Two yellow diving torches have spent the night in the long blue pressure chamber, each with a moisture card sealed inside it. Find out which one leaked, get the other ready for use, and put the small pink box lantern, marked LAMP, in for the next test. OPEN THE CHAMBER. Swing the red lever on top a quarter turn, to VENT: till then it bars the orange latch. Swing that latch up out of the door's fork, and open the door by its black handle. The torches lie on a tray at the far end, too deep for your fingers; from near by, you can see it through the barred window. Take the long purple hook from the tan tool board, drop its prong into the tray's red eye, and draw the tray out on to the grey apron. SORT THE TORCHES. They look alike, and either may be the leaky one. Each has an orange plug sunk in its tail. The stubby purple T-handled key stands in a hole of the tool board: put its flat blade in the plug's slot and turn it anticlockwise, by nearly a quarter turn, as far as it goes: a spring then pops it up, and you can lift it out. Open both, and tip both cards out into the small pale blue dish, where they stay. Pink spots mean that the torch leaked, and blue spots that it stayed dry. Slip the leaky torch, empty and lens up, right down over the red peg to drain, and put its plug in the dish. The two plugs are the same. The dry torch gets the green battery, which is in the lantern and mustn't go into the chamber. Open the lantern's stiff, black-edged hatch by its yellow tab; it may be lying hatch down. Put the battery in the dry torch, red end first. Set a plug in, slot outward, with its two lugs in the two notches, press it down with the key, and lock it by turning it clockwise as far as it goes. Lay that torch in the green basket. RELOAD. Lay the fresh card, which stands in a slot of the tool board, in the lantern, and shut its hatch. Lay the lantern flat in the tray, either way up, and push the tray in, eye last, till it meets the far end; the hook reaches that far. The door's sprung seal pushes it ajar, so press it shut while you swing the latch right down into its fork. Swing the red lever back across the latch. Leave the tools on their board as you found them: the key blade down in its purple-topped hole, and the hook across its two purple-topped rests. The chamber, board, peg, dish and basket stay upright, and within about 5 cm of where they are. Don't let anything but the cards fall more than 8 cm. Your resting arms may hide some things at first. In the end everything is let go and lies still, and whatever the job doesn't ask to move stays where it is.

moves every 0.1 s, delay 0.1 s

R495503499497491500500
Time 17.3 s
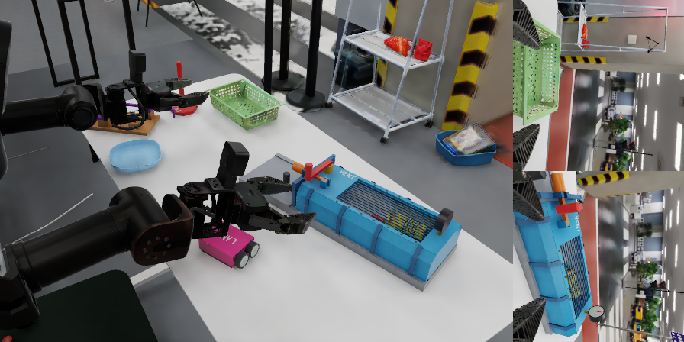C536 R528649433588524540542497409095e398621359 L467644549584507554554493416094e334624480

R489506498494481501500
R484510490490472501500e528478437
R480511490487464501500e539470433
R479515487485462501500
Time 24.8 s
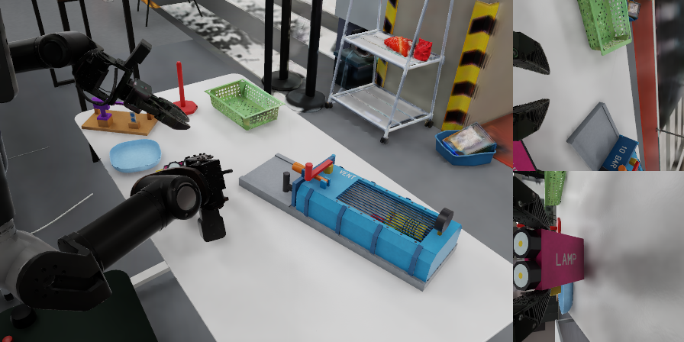C536 R453666479463549579409501458072e418622365 L454657513576564504514489402035e324610514

R505521487493500497490 L488506439493506526500
R505525486492501497490 L488509441495500527500
R504523490493501497490 L486511436498489529500e558507493
R502520492494500497490 L480515430502480534500e568458562
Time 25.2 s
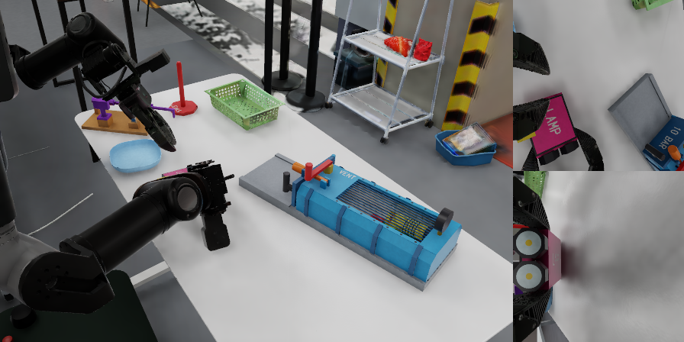C536 R455674474466558574409501458072e420622363 L449660491550586495517485403035e349616512

R501512495496500499490 L474518438505479534500e577432583
R500506498 L459527461510478535500e585418579
R500504498 L453533490512481530500e564432558
R500503498 L455533512513485524500e541449539
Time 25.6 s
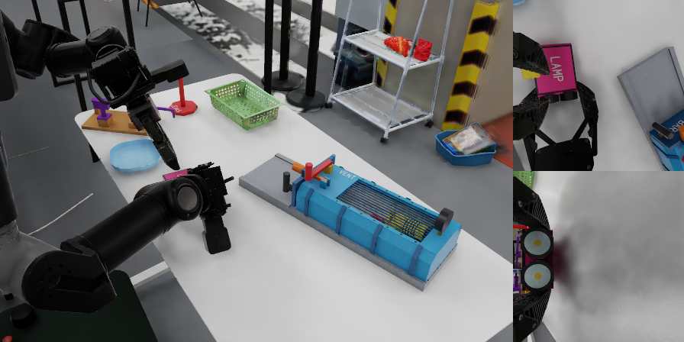C536 R456677473467561572409500458072e420622363 L450659468532595497534486407035e366606525

R499503498 L468524523511491515500e521469522
R499503498 L488509514506498505500
R500503499 L497502504
R500502499 L497502502
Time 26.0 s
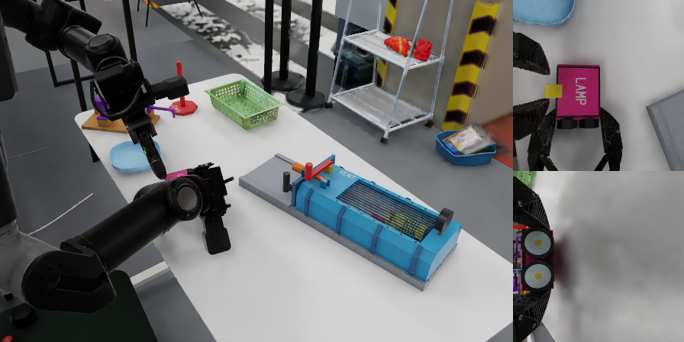C536 R456677473467561572409500458072e420622363 L443665473520598509542500409035e374597532

R500502499 L497501502
L497501503
L498501502
L499501502
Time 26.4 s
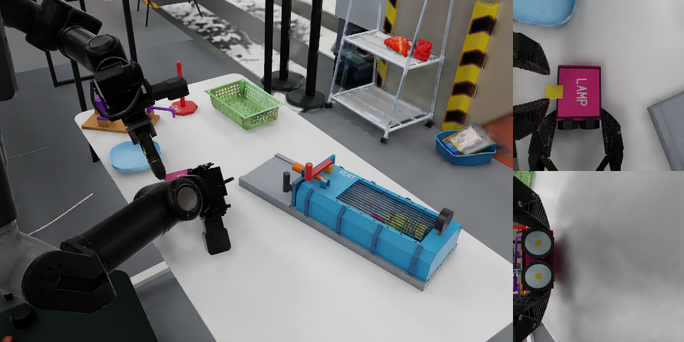C536 R456677473467561572409500458072e420622363 L442665473519598509542500409035e374597531

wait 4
L502504496500501500500
L504508492
L503517492
L501524495e507496501
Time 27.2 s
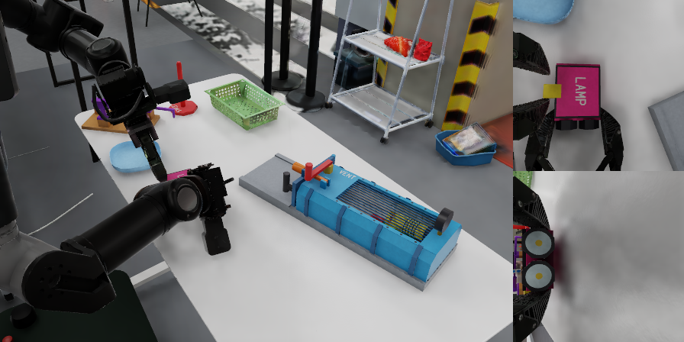C536 R456677473467561572409500458072e420622363 L444668472519598509542500409034e375597531

L498526497e507494502
L500521500
L500512499500501500466
L499504498500501500466
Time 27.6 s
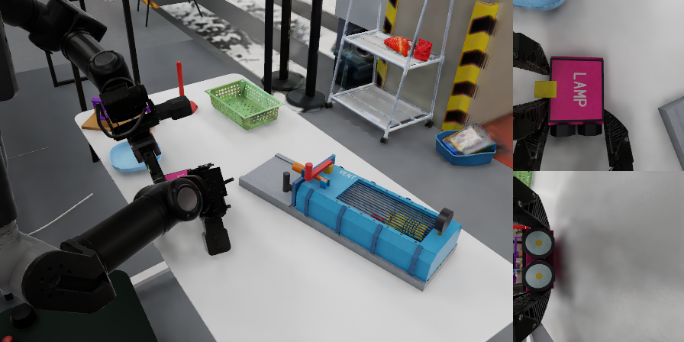C536 R456678473467561572409500458072e420622363 L443676472519598509542500409030e377597530

L498502500500500500476
L498502501501500500478
L497502501500500500478
L497502501500500501478
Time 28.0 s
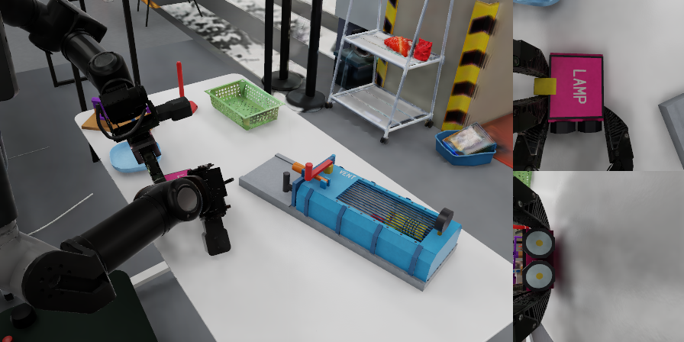C536 R456678473467561572409500458072e420622363 L444676471520598508541499409023e377597530

L498502501
L498502501
L499492501
L500482502500500502490
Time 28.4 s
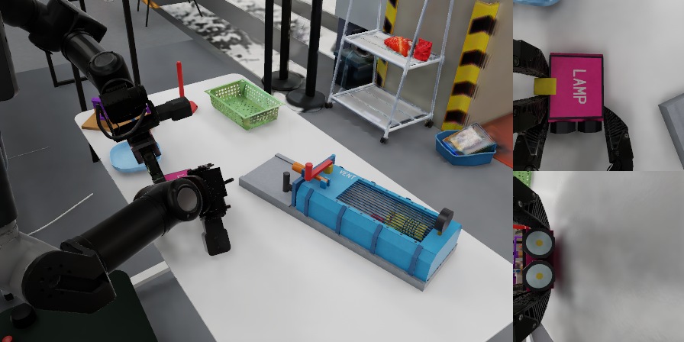C536 R455678473466561572409499458072e420622363 L443676471518598508542500409023e378595531

R502499500 L508472504500501502490e514480509
R504500500 L515467506499500501490e518474511
R504500500 L522467509500500500490
R501501499 L526469510500500500490
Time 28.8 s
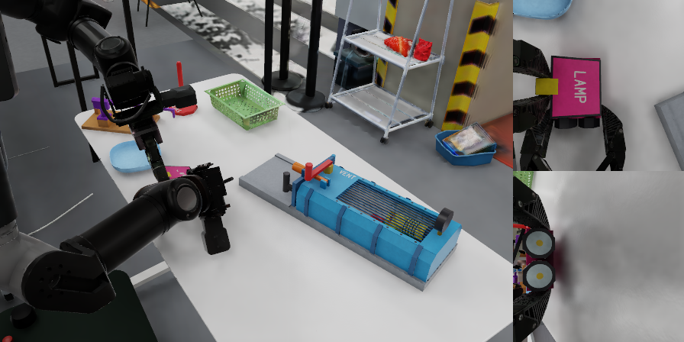C536 R456677473467561572409500458072e420622363 L444666472512599507540501409023e383589533

R499502499 L532472513499499499514
R498501499 L538474516499499499506e523467504
R496499501 L539481517e527465502
R497497503 L537487517501500500500
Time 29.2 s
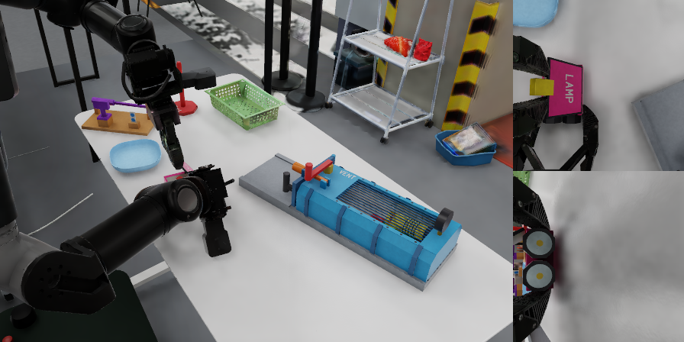C536 R456678472467562571409500459072e420622363 L456658477511599505541500409029e390581533

R498497503 L533496515499500502500
R499497502 L534500514499499502500
R500497502 L528503511e521484489
R500498502 L524505508499499500500e518485490
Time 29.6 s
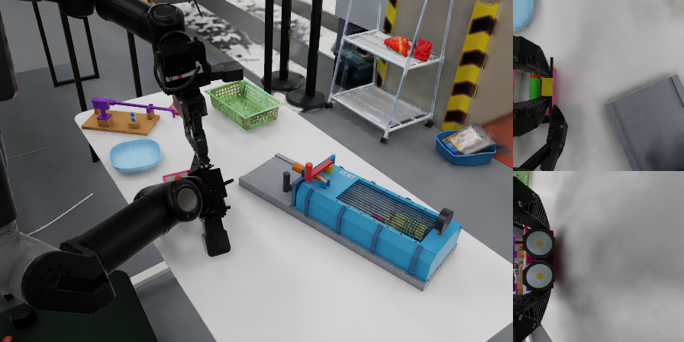C536 R456678472467562571409500458072e420622363 L467658483507600503542500409029e398574531

R500498502 L513502506
L506500502
L503499499
L503499499
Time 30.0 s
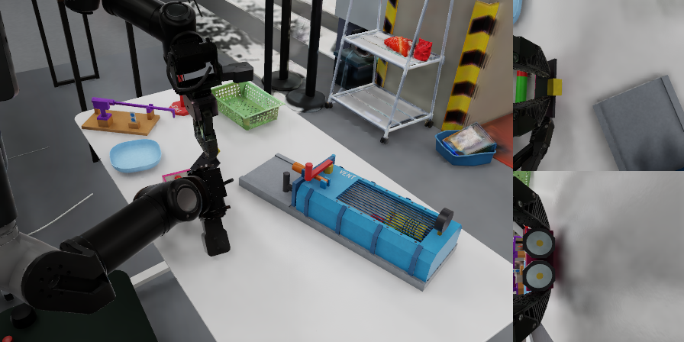C536 R455678473467562572409500458072e420622363 L470659484506600503542500409029e401571529

L503499499
L503499499
L502499499
L502499499
L501499499
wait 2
R499503500 L500490500500501500506
R499507500 L500481500500501500506
R501508499499501500522 L494478507500501498505
R503507496499501500522 L487480513500502496500
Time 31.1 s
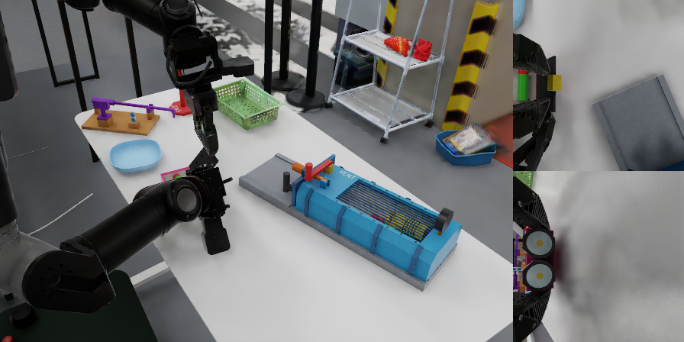C536 R455678474466561572410501457073e420622363 L470654485508600503540500409033e397569532

R503505497499501500520 L473489527501505492500e461486534
R503507496498501501511 L463494536501508489500e443487540
R507496488 L453499544502508489500
R510484481 L451499542501508488500
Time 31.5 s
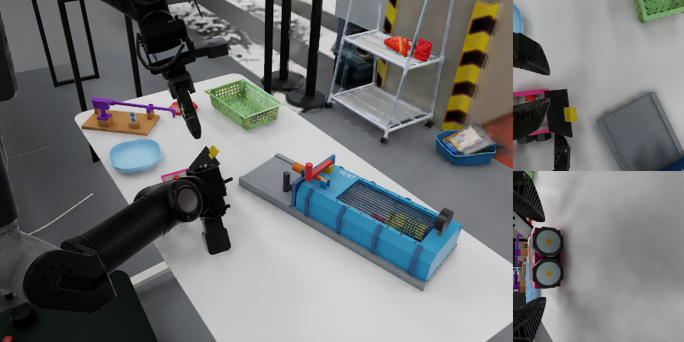C536 R455677473466560572410501457094e421621363 L460651497521598504533497406034e382565543

R518473478499500494460 L449500541501508488500
R522470477499499488460 L449501541501508489500
R531476482499495476460 L449501541501508489500
R538483487499492466460 L449500542501508489500
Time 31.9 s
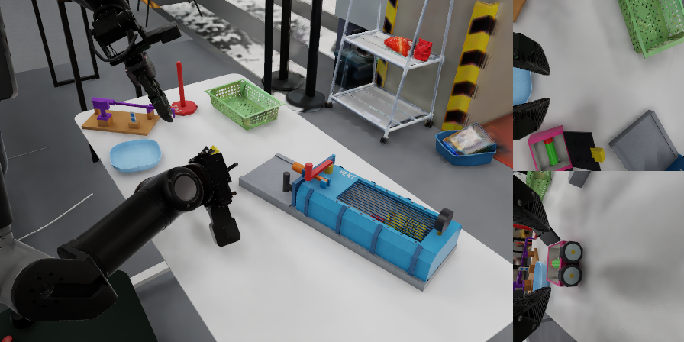C536 R464665465476566571413518453058e423618355 L440650518543590502518494402034e344560550

R539486490497491463476e513489482 L449500542501507489500
R539486491496490463486e514489484 L449501542502507489500
R539485492493488463495 L449502542502507489500
R540486490490489463500 L448503542501506490500
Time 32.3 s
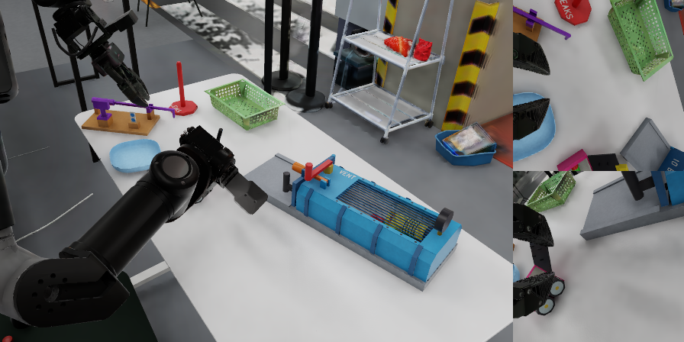C536 R480658462505576564443555439035e430613348 L422649536560580498503495400034e314552543

R540484492488488464500 L448503543500506489500e461472471
R539485491486487466500 L448504545501506489500e476475479
R541484492483487467500 L445506546502506491500
R541484492481488468500 L447506546501505490500
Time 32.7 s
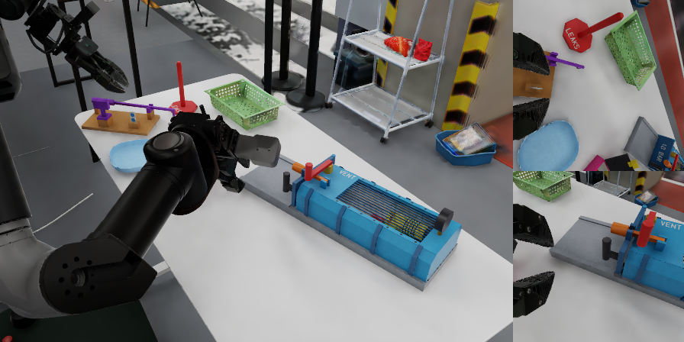C536 R494652459531578554483561422035e439608345 L406648552572569491492496400034e300545534

R541482493479488469500 L452509544501504491500
R542483492476489470500 L457514540502504492500
R543483492475490472500e525490518 L474519526501503494500
R541483492475491474500 L482527515500501498500
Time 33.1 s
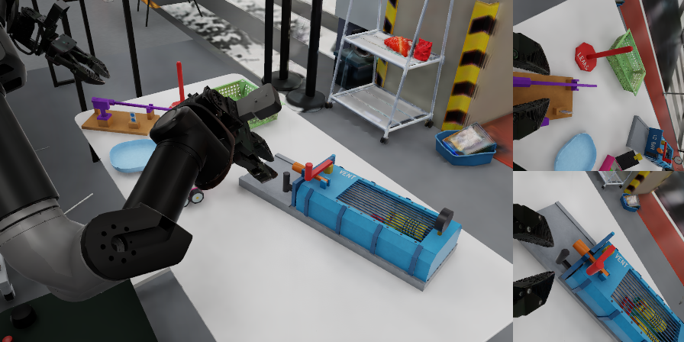C536 R512644455560572534524525406035e451602350 L388651569581557487483500401034e302550536

R532487494482494481500 L493526505
R522492497488496487500 L496525502
R512497496494499494500 L499515500
R505500497 L498507499
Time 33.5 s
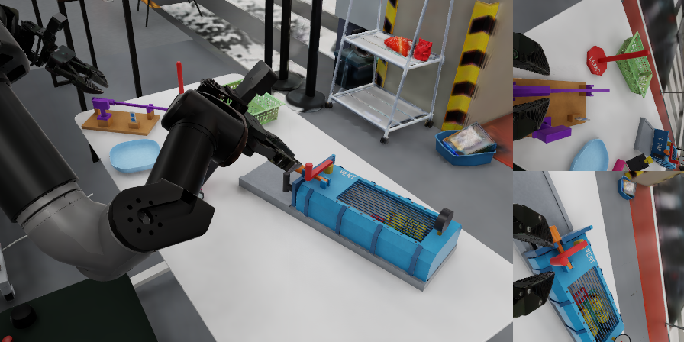C536 R521640454572564526534501406035e457599354 L386660570581557485482500402034e308556540

R504501497
R504501497
R504501497
R503502497
R503501498
